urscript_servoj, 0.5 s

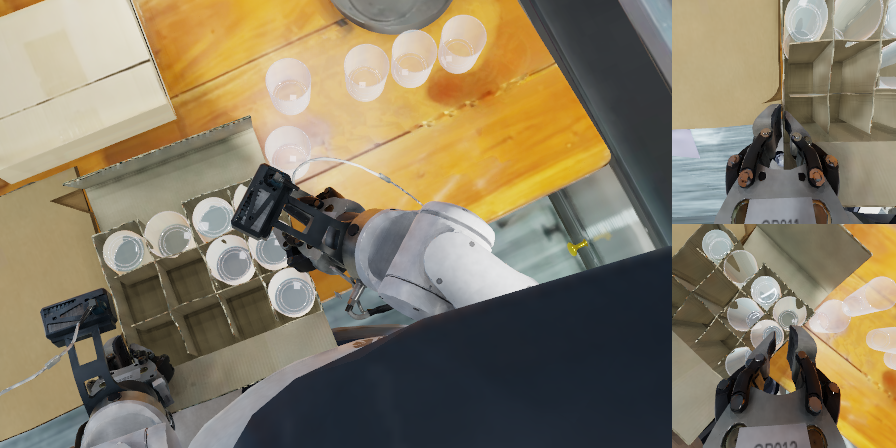R joints -97 -79 48 -100 -87 -15 48, 301 93 100, 35 60 -72, 86 -52 -1, 15. L joints 146 -95 -87 -118 87 11 -32, 171 271 72, 51 15 -85, 28 -96 0, 2. Camera 114 49 1115, 17 -1 -98, -8 -100 0
servoj([-1.6868, -1.3745, 0.8444, -1.7390, -1.5111, -0.2689, 0.8387]) # right
rq_move(225) # right
servoj([2.5446, -1.6537, -1.5270, -2.0567, 1.5173, 0.1912, -0.5528]) # left
rq_move(252) # left

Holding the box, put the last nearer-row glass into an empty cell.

servoj([-1.5117, -1.5119, 0.9607, -1.5702, -1.4657, -0.1953, 0.9742]) # right
rq_move(222) # right
rq_move(255) # left
